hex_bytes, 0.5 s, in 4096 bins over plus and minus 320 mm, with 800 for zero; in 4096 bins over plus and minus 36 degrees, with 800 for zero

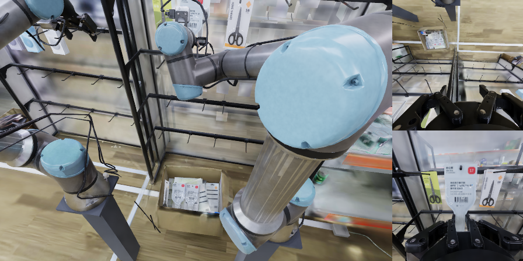R -24 323 801, 12 39 91, 99 2 -14, 30. L -403 308 786, 6 88 47, -99 -1 14, 87. Camera 1453, 0 70 71, 100 0 0

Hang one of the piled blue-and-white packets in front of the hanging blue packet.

83080D8FE7F69CA7E5C5F800800800800800800015
